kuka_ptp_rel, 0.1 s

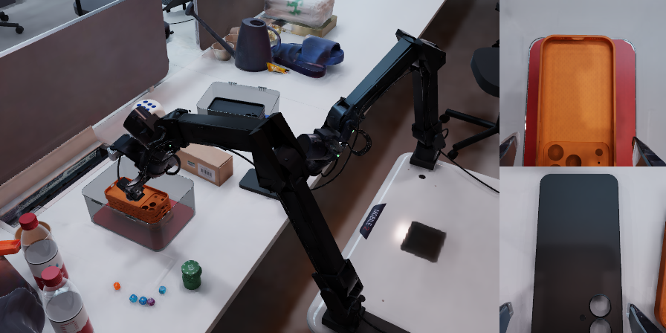R joints 61 108 69 -29 28 50, 268 23 40, 54 7 -84, 11 -99 -1, 88. L joints -2 119 105 -44 -3 -5, 530 290 112, 50 3 -87, 7 -100 1, 87. Camera -120 866 853, 40 -66 -63, -85 -52 0

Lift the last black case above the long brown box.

R: PTP_REL {A1 -0.05, A2 -0.08, A3 -0.22, A4 0.25, A5 -0.12, A6 -0.35}
R: GRIP(88.6)
L: PTP_REL {A1 0.02, A2 0.05, A3 1.08, A4 -1.13, A5 0.01, A6 0.02}
L: GRIP(88.6)
